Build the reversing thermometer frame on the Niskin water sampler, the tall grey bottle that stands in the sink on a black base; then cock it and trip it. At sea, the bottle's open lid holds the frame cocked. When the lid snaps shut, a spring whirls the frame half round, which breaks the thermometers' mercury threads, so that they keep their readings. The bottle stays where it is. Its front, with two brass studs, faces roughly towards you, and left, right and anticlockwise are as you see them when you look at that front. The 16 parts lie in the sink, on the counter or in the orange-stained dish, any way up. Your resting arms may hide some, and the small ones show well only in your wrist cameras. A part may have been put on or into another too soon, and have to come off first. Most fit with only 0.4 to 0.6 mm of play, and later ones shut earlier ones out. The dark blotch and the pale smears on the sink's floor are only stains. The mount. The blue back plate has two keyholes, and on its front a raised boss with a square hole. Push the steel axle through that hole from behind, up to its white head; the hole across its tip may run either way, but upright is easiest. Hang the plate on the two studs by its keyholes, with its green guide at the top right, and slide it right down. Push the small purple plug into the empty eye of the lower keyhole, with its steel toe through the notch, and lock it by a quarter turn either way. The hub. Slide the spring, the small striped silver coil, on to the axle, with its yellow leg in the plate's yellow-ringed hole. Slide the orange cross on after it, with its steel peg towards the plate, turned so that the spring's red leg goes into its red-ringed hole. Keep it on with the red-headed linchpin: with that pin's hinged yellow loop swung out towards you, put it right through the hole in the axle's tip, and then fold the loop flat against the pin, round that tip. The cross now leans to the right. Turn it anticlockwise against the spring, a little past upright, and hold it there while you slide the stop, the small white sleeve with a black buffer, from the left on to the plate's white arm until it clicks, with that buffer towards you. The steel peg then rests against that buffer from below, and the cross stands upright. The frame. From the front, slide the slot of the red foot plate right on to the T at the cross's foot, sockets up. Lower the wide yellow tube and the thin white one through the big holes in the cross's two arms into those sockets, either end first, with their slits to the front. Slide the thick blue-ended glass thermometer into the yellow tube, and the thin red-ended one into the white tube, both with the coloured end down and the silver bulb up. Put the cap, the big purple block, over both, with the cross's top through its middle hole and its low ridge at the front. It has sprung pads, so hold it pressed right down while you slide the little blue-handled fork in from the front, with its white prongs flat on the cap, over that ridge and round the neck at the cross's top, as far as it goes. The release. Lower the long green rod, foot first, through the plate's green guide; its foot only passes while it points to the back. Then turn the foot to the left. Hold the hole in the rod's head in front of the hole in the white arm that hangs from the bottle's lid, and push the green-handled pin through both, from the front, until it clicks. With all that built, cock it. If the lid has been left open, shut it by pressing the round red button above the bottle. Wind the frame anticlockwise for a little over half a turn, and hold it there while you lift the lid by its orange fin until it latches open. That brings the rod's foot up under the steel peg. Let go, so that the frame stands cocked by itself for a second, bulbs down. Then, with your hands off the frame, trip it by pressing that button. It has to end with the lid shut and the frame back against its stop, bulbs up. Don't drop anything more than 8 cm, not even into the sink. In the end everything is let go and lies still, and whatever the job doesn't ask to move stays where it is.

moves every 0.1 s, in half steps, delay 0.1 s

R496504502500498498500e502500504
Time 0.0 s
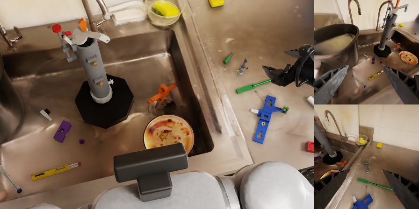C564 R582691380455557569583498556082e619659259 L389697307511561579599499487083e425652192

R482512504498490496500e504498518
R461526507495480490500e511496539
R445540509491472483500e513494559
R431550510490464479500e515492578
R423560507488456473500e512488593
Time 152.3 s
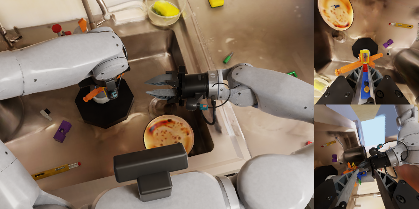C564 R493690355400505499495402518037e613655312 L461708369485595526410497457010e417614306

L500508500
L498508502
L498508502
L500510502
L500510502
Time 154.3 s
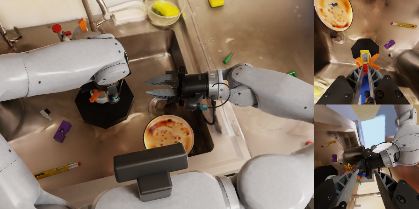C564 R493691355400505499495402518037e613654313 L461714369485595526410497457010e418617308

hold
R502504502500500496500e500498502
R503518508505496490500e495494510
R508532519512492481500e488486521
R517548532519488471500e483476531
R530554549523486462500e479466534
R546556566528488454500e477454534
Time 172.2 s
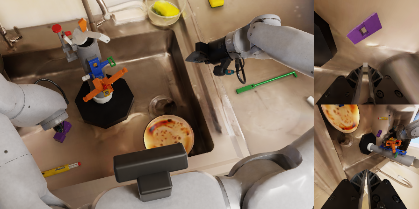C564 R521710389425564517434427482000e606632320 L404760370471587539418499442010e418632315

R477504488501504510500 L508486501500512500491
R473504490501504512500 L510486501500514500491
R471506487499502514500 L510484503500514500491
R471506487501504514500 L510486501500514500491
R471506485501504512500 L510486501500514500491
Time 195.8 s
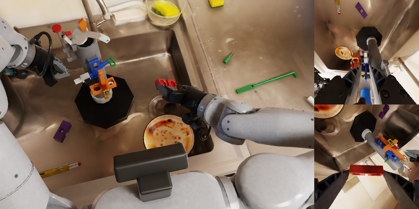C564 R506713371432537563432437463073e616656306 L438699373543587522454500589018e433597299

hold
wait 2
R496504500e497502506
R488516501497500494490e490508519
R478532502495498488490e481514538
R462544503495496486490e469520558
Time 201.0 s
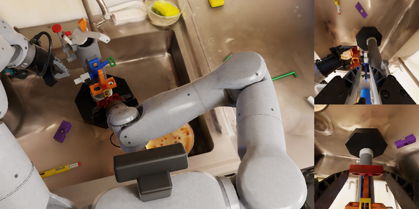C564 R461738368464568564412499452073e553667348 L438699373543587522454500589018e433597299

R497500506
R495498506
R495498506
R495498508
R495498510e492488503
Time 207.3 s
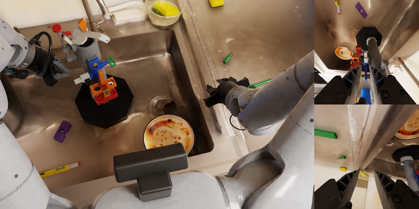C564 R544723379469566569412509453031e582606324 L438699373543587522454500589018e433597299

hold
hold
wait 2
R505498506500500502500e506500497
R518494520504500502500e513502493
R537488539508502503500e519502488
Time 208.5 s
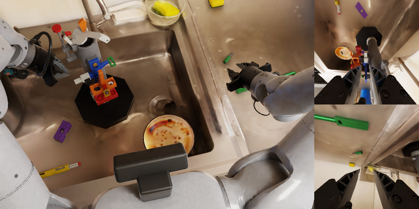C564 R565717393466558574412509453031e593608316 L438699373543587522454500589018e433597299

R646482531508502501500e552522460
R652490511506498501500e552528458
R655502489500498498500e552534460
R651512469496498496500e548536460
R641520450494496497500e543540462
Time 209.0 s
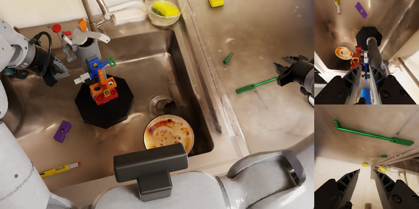C564 R602716393463557573414510449031e605614307 L438699373543587522454500589018e433597299

R628530433490494499500e541542465
R613538423486492499500e535544469
R595540420484492499500e530542475
R579538419484494499500e524538478
R563534425484494501500e520534482
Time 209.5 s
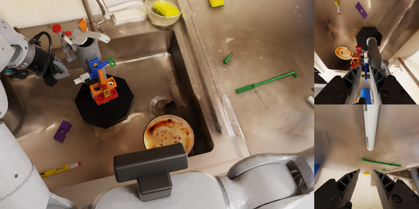C564 R628726372458567562419503442031e613624300 L438699373543587522454500589018e433597299

R548528436486494501500e515530487
R532522453490494499500e511522491
R518514473494496499500e506514495
R509504493e502506498
hold
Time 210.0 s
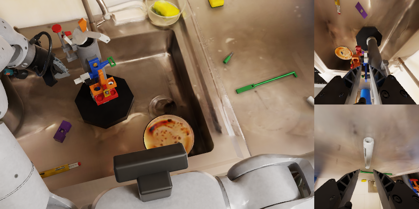C564 R635730362455571554421498438031e616629297 L438699373543587522454500589018e433597299

hold
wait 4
R511500485502502502500e500502500
R537500449e504512498
R557504417500498500500e506518499
R551504426e506518499
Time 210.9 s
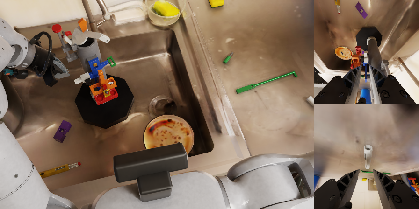C564 R641729354454569556422498438031e616630297 L438699373543587522454500589018e433597299

R525506462e502508500
R507502491
hold
hold
hold
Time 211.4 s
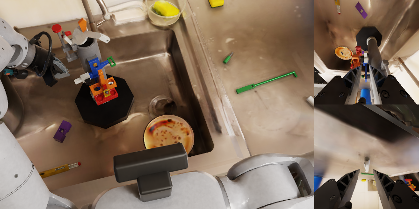C564 R644730349455570555422498438031e617633297 L438699373543587522454500589018e433597299

hold
R487516513
R476534526498500502500
R472538528
R476532524
R485522517
R489516511
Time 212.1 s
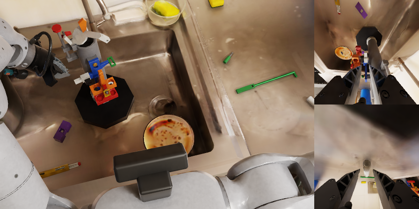C564 R639737355454570554422497438031e617636298 L438699373543587522454500589018e433597299

R494510505e497506514
R496506504e497502514
R498506496498498500469
R500502498498500500469
R500502500500500500483
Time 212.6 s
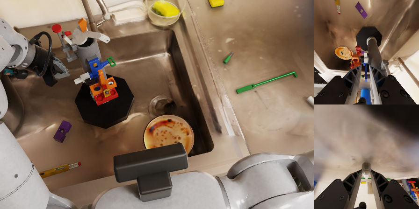C564 R638739356454570554422496438018e617636300 L438699373543587522454500589018e433597299

R500502500500500500483
R500502500500500500483
R500488498
R502474496
R506454495
R506442495
R506462497
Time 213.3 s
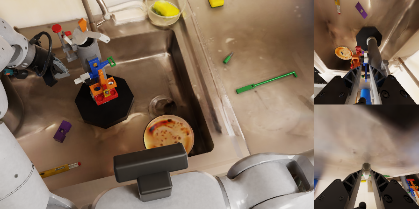C564 R639730354454570554422496438018e616632300 L438699373543587522454500589018e433597299

R504486500
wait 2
R497496506e498496502
R490486521506504503490e498492502
R482472547514508505490e496488502
R474456570521510510490e494486503
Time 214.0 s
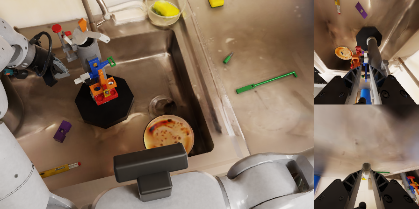C564 R637726361454565561419498441018e614628301 L438699373543587522454500589018e433597299

R468438588529512513490e492484503
R462424597531514517490e490478503
R455406607534518521490e488474503
R452390612538520523490e486468503
R448378610538520527490e484466505
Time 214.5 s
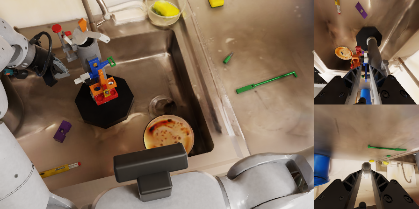C564 R628706384456538582412499453018e612623301 L438699373543587522454500589018e433597299

R447370606538522529490e482464502
R443364597537522533490e480462502
R442360585535522537490e478462502
R441364573531520539490e476460500
R441370561526520542490e474460498
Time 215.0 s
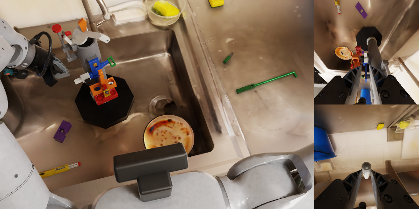C564 R616672408472497596406481471018e607614302 L438699373543587522454500589018e433597299

R440382549522520544490e472460498
R437396537516516544490e470460497
R435414527510514543490e470460495
R434432516506514543490e470462493
R429450508503512540490e470464493
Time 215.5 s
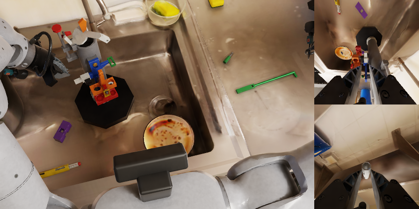C564 R603647417496476597417447484018e600605301 L438699373543587522454500589018e433597299

R428468500497510538490e468466493
R428482492493508536490e469466491
R429494486489506531490e469468489
R431506482486506527490e471472489
R436514478486504523490e473476492
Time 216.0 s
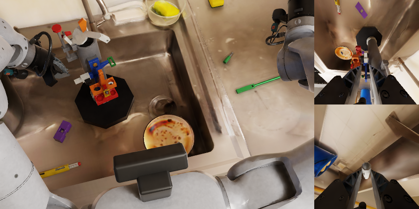C564 R587645415513486598438422497018e593597299 L438699373543587522454500589018e433597299

R440518475486502519490e477478492
R448522473487504515490e479482492
R456522474487502513490e480484494
R464520479489500509490e485488493
R473514484492502505490e488492495
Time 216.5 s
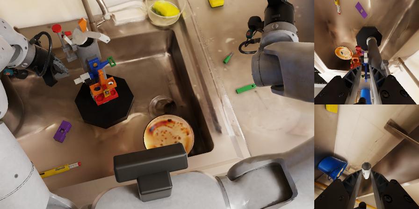C564 R575651409518500598450414509018e589593297 L438699373543587522454500589018e433597299

R483508490494500503490e492494497
R490502497e496498498
hold
hold
hold
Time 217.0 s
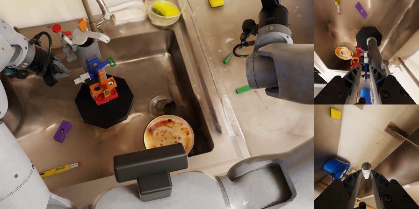C564 R574652408518502598451414511018e587592298 L438699373543587522454500589018e433597299

hold
R498504500500500502490e502502504
R492520505493502509490e499502510
R481542508484504519490e496504520
R465560513478502526490e492506527
R447578511471502534490e489508535
R429592506464502541490e488510541
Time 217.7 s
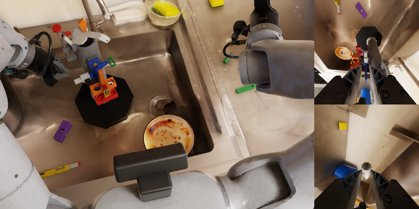C564 R567664410518521596469409526018e586593302 L438699373543587522454500589018e433597299

R404602496458500549490e486512545
R379604482453498552490e486516547
R354600467451496556490e486520551
R336592452449494560490e485522553
R321576436447492562490e484524551
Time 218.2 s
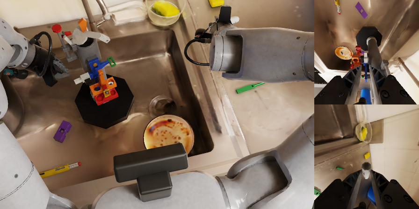C564 R534690402495564576512424564018e583597313 L438699373543587522454500589018e433597299

R312552426448490562490e486526549
R312524420451488560490e486528545
R323502414453488558490e488528541
R340480420457490555490e491526535
R364468428462490547490e491524531
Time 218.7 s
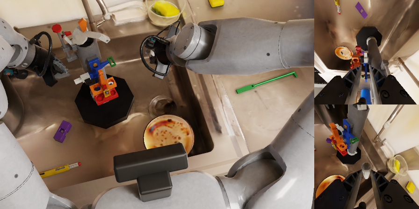C564 R488694381449576540533474591018e579603323 L438699373543587522454500589018e433597299

R392462445470492540490e494522526
R423466459479494530490e496516518
R456478476486496517490e497510510
R485492493495500506490e500504504
hold
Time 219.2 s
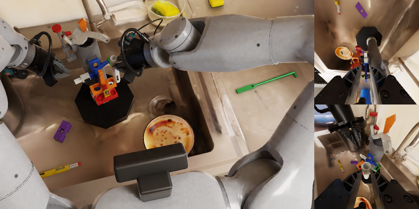C564 R470687372431568525532497595018e578607328 L438699373543587522454500589018e433597299

hold
hold
hold
R490508503
R482514504
R482516504
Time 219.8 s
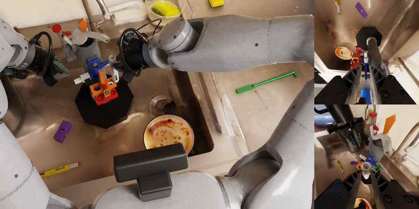C564 R468689372431568526532497595018e577607329 L438699373543587522454500589018e433597299

R490510503
R492508503
R490508503
R490510503
R492508503
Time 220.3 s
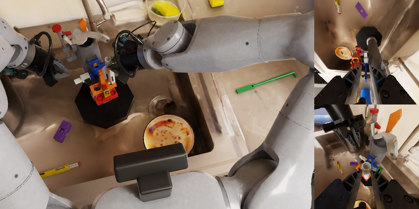C564 R466691373431568526532497595018e574608331 L438699373543587522454500589018e433597299

R492508503
R490508503
R492506503
R496502502
hold
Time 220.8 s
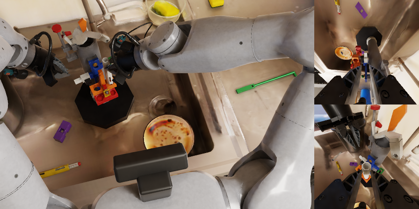C564 R465692373431568525532497595018e572609333 L438699373543587522454500589018e433597299

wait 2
R500502502498496502490
R502502504498494502490
R505504508498494500490
R505504508498494500490
R505504506
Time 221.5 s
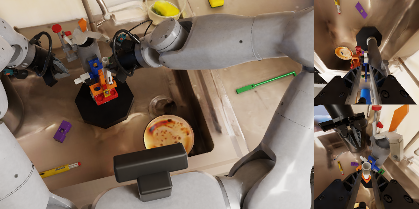C564 R464692374430568521527499596018e572609333 L438699373543587522454500589018e433597299

R504502502
hold
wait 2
R504500500500502498490
R504502500
R502504500
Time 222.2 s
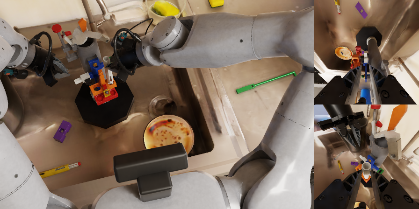C564 R465693374430568521528499596018e572610333 L438699373543587522454500589018e433597299

R500506500
R500508500
R500510500
R500510500
R500512500
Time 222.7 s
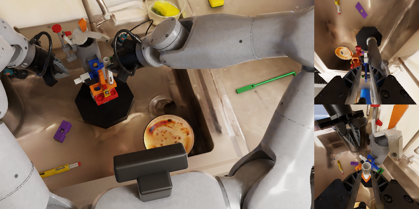C564 R465694374430568521528499596018e572610334 L438699373543587522454500589018e433597299

R500514500
R500514500
R500510500
R500512500
R500514500
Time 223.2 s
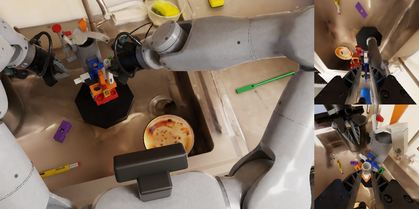C564 R465696374430568521528499596018e571611334 L438699373543587522454500589018e433597299

R502514500
R502510502
R500512502
R500514500
R500514500
